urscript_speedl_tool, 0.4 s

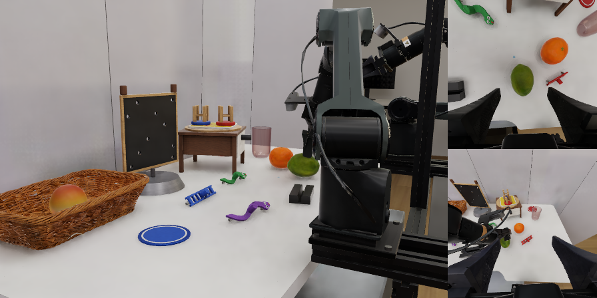R 371 2 1149, -77 49 40, 44 -4 90, 100. L 230 189 1090, -16 94 31, 29 -25 92, 90. Camera 282, 0 18 98, 100 0 0

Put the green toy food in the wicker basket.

speedl(in_tool([0.000, 0.000, 0.000, 0.00, 0.00, 0.00]), a=5) # right
rq_move(0) # right
speedl(in_tool([0.004, 0.002, 0.097, 0.04, 0.05, -0.17]), a=5) # left
rq_move(25) # left
